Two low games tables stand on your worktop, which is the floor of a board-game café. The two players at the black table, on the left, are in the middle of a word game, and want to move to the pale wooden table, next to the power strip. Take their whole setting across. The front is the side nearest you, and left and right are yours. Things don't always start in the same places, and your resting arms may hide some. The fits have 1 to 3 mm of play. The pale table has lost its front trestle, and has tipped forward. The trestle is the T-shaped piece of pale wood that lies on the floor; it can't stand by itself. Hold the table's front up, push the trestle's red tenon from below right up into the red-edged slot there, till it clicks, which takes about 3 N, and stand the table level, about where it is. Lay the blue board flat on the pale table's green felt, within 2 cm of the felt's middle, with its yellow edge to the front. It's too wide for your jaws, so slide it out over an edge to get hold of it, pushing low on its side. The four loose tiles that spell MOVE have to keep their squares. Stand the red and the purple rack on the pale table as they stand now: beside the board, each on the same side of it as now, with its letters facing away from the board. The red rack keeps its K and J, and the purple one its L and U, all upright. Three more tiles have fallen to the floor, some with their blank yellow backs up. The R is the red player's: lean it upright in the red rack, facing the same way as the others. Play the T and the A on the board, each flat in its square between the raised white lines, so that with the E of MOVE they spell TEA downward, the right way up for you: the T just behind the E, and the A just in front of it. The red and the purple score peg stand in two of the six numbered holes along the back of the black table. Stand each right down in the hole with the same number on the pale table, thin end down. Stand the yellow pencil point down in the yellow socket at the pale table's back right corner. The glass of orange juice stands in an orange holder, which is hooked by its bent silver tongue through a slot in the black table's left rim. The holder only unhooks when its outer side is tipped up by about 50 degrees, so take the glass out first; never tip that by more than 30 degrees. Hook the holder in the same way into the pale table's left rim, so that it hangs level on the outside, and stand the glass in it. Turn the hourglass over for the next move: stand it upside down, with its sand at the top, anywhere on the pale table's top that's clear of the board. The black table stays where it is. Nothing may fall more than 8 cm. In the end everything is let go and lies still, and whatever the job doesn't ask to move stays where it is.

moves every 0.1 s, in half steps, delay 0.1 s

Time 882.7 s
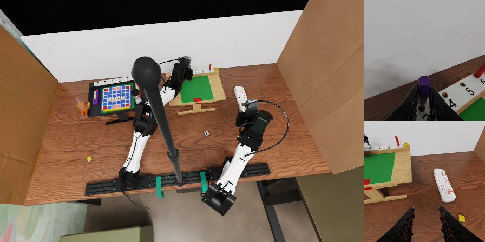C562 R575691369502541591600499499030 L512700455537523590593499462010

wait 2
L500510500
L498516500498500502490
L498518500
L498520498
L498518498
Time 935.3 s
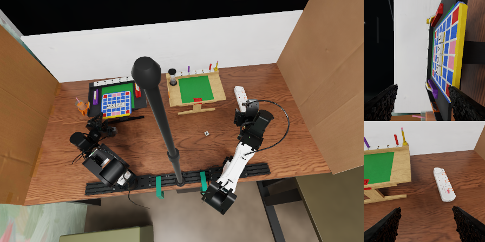C562 R575692370502542591600500498062 L400701369521506598503600493059

hold
hold
hold
L498496500
L498496500
L498496500
L498496500
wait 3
L506526503498498498500
L512556505497496494500
L515578514495496489500
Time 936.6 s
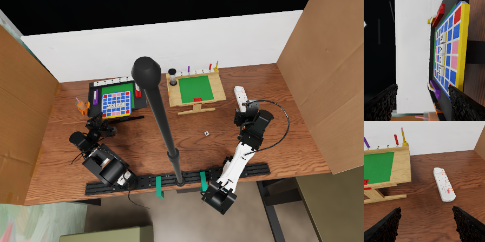C562 R575692370502542591600500498062 L400700369522504597499600496059

L517594516490496483500
L507564527491496485500
L500538536495496489500
L500522536497496492500
L498516536499494494500
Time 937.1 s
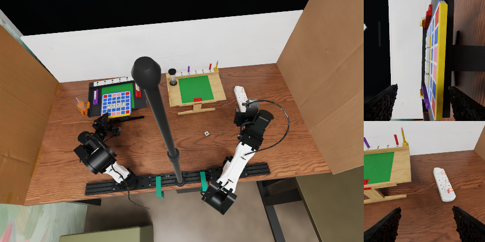C562 R575692370502542591600500498062 L402709375523505597500600495059

L501516534497494494500
L501518534497494492500
L498516524497496494500
L497516512497496494500
L498512504497496494500
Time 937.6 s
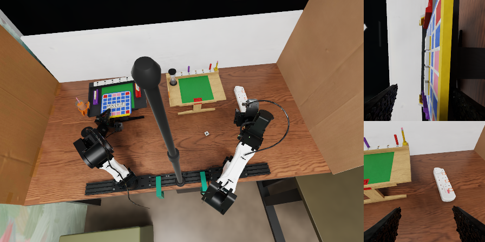C562 R575692370502542591600500498062 L403710381523504597499600496059

L500514502497498494500
L500514502497498494500
L500514502497498494500
L500510502497498494500
L502506500
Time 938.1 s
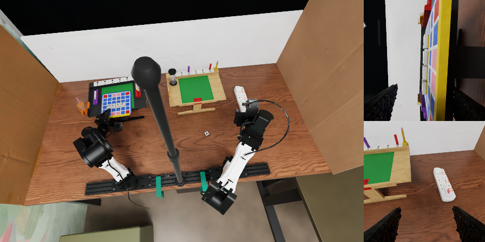C562 R575692370502542591600500498062 L403711381522505597500600495059

L502504500
L502504498
L500504498
L502504498
L502504498
L502502498
L502504498
hold
L502502498
hold
L502502498500500500460
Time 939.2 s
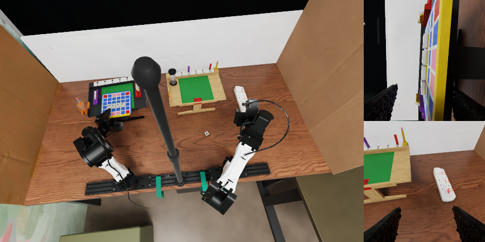C562 R575692370502542591600500498062 L402712382521505598502600495059

L502502498500500500460
L500502498500500500463
L500498500500500500480
L500498500500500500492
L498498500500500502491
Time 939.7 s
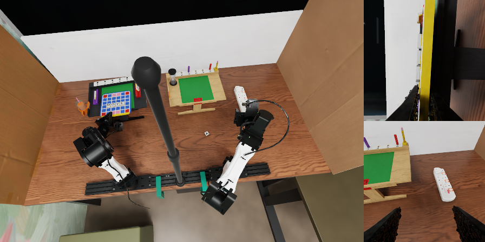C562 R575692370502542591600500498062 L403712381521505598502600494009

L498498500500500502491
L500480498506500505491
L500464498509500509491
L502458496511500509491
L502452496513500511491
L502440496509500509491
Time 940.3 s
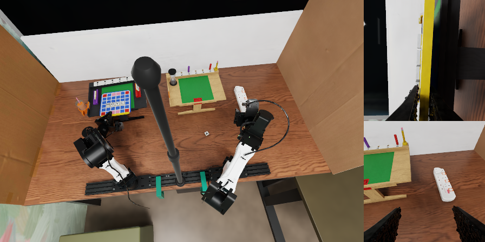C562 R575692370502542591600500498062 L403710381521504598501600496009

L502428496506500505491
L523414488509500507491
L542404484513500511491
L575428473513500509491
L598460462510498505491
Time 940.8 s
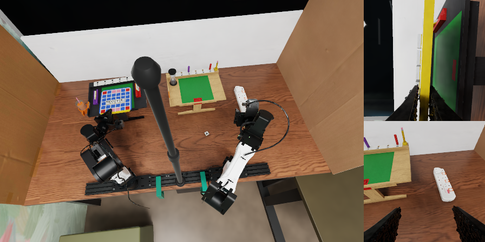C562 R575692370502542591600500498062 L408700379522504598501600496009

L610486465506498501491
L605488472506494501491
L600482490510488501491
L594482501510484499491
L587488517506480497491
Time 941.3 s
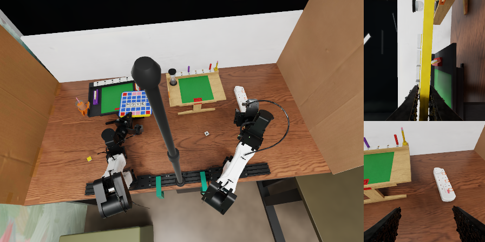C562 R575692370502542591600500498062 L438699372530503595499600497009

L580496526504476496491
L575494530504474496491
L575490532504472496491
L579476536507474495491
L584458543513474493491
